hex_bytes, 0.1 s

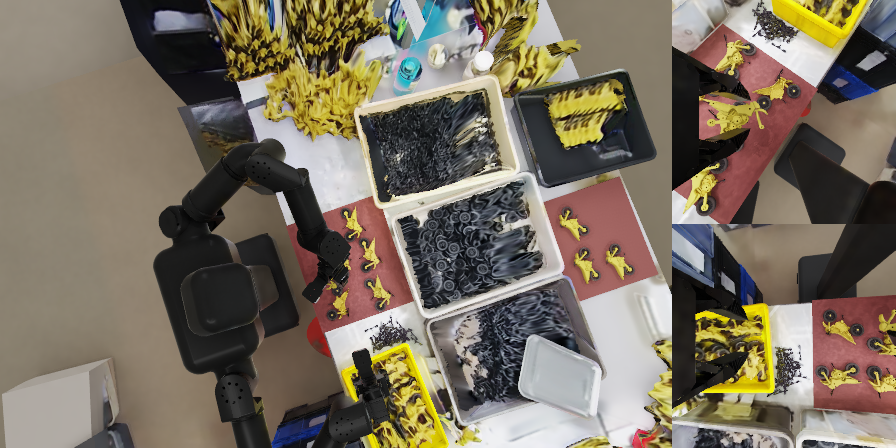R 107 1364 -357, 0 100 0, 95 0 32, 57. L -7 1433 -54, 0 97 -25, -79 15 59, 50. Camera 1511, 0 100 9, 100 0 0

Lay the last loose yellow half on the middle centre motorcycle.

80080080080080080061785A7AC82183281E73A991
